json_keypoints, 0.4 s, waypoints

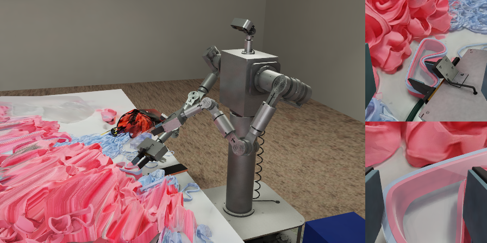R 605 26 69, 81 34 -48, 38 -93 -3, 44. L 514 73 258, 73 -44 -53, -52 -86 -1, 59. Camera 938 1617 883, -32 -88 -34, -94 34 0
{"right": {"points": [507.9, -15.2, 127.3, 592.8, 55.2, 70.4, 616.6, -3.6, 68.5]}, "left": {"points": [426.2, 125.0, 321.2, 493.5, 38.7, 257.9, 534.4, 106.6, 258.4]}}

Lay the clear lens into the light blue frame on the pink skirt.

{"right": {"points": [512.2, -16.1, 123.3, 598.7, 52.2, 66.7, 621.8, -4.7, 66.6]}, "left": {"points": [425.2, 123.6, 323.4, 492.3, 37.2, 259.8, 533.7, 105.8, 260.8]}}
